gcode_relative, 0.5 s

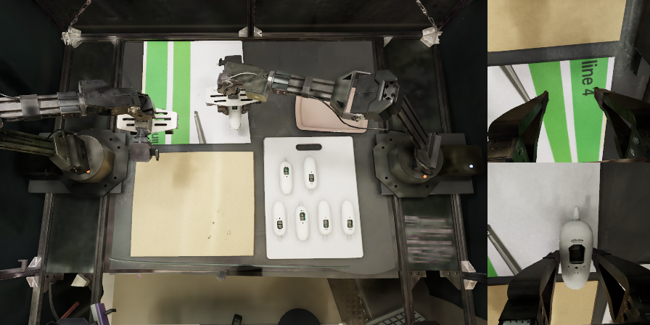R 148 43 58, -1 -2 -100, 2 -100 2, 37. L 76 257 92, -1 -1 -100, 0 100 -1, 56. Camera -218 16 986, 22 0 -98, 0 -100 0

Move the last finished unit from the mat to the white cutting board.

T1 G91 G1 X-70.4 Y-112.8 Z1.0 A0.0 B0.2 C0.0 S30.5
T2 G91 G1 X0.0 Y0.0 Z0.0 A0.0 B0.0 C0.0 S56.3
